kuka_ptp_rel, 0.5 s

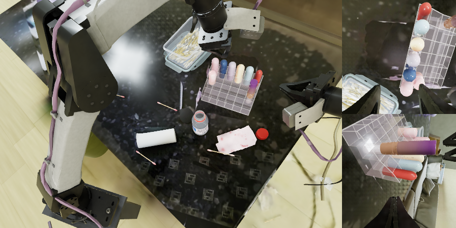R joints 9 105 42 28 -47 -115, 385 -125 99, 44 81 -39, 21 33 92, 0. L joints -28 135 133 -72 10 57, 443 38 153, 16 -28 -95, -99 -7 -15, 39. Camera 52 -1 554, 39 26 -88, 28 -95 -15

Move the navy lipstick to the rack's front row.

R: PTP_REL {A1 0.10, A2 -0.11, A3 0.16, A4 -0.30, A5 0.10, A6 -0.01}
L: PTP_REL {A1 0.06, A2 -0.02, A3 -0.08, A4 0.07, A5 0.27, A6 -0.24}
L: GRIP(37.8)
